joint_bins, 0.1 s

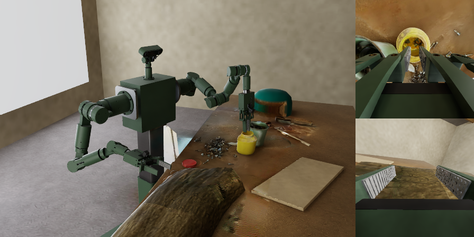R joints 86 -77 67 127 -30 -39 -153, 561 -401 131, 99 8 -7, 9 -99 14, 85. L joints -163 -109 109 -63 -15 130 -24, 599 251 144, 10 -2 -100, -18 -98 1, 20. Torso joints 357. Base. Camera 1446 -1314 841, -62 70 -34, 75 66 0

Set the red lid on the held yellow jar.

128 128 128 128 128 128 128 255 127 126 128 127 128 129 127 187 128 128 128 128
